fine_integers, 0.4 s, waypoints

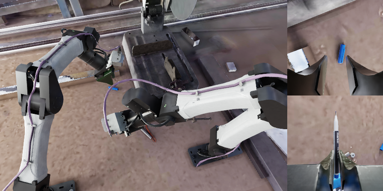R 169 3 78, 22 68 -70, 92 9 39, 9. L 406 9 61, -22 -62 -75, -94 33 0, 36. Camera -125 5 717, 52 -14 -84, -26 -97 0
16857,329,7800,-16397,-21153,-10656,884,40593,892,6059,14434,-20424,5401,3578

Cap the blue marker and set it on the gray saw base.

18089,-2181,10435,-16032,-21899,-13961,0,39658,1783,4942,12580,-20699,4858,3600
